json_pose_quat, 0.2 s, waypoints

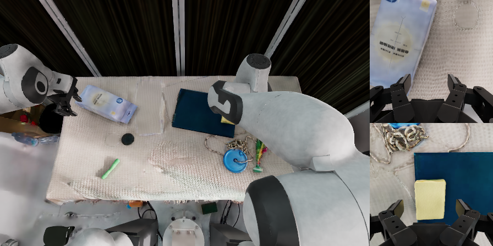R 576 -181 98, 0 0 -100, 14 99 0, 85. L 543 491 116, -2 -11 -99, -100 2 2, 60. Camera 185 6 879, 38 2 -93, 6 -100 1
{"right": {"position": [0.576, -0.181, 0.098], "rotation": [0.000, 0.069, 0.998, 0.000], "gripper": 0.085}, "left": {"position": [0.543, 0.491, 0.116], "rotation": [0.046, 0.699, -0.713, 0.034], "gripper": 0.060}}

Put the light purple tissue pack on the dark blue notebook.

{"left": {"position": [0.588, 0.519, 0.103], "rotation": [0.066, 0.636, -0.767, 0.049]}}
